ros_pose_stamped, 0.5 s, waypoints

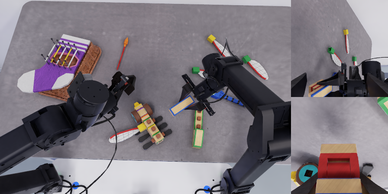R 284 -149 70, -18 52 -83, -79 -58 -19, 31. L 259 46 275, 73 -47 -50, 19 -56 81, 65. Camera -12 -14 824, 39 1 -92, 3 -100 0
right_pose: {position: {x: 0.2845, y: -0.1493, z: 0.0704}, orientation: {x: -0.866, y: 0.409, z: 0.201, w: 0.207}}
right_gripper: {position: 0.0311}
left_pose: {position: {x: 0.2592, y: 0.0457, z: 0.2748}, orientation: {x: 0.824, y: 0.266, z: 0.315, w: 0.389}}
left_gripper: {position: 0.0647}

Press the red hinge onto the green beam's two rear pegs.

right_pose: {position: {x: 0.2603, y: -0.1718, z: 0.0812}, orientation: {x: -0.949, y: 0.118, z: 0.201, w: 0.213}}
right_gripper: {position: 0.0152}
left_pose: {position: {x: 0.2592, y: 0.0456, z: 0.2749}, orientation: {x: 0.824, y: 0.266, z: 0.315, w: 0.389}}
left_gripper: {position: 0.0650}
